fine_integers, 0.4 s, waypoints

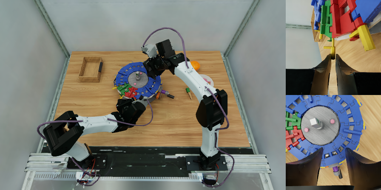R 439 -27 192, 44 55 -71, 78 -63 0, 50. L 302 143 111, 91 18 -37, -28 -40 -87, 9. Camera -142 -3 941, 50 2 -86, 2 -100 -2
43931,-2674,19194,-23804,-11419,-9744,4953,30231,14343,11061,-18535,10481,-10895,936

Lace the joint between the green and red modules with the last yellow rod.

43909,-2679,19182,-23814,-11415,-9734,4998,30892,13821,11067,-18588,10456,-10868,0
